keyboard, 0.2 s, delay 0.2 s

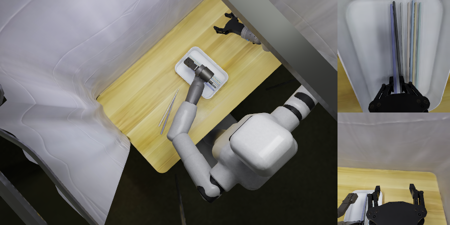R 249 1125 470, -61 58 54, 65 -2 76, 72. L 205 1436 261, 11 99 11, 68 -15 72, 16. Camera 1457, 0 100 4, 100 0 0

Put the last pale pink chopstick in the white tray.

L> a9 r30 s12 e8
